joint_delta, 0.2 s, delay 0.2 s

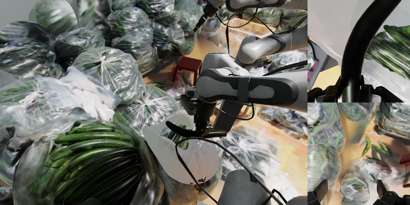R joints -5 -64 -7 -162 -2 127 -10, 351 -534 900, 49 0 -87, 0 -100 0, 88. L joints 2 -37 -66 -143 -28 105 -73, 148 157 713, -6 29 -95, 50 -82 -28, 33. Camera 166 634 1332, 28 -66 -70, -92 -38 0

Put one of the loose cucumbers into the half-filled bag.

L751607164471462725466467
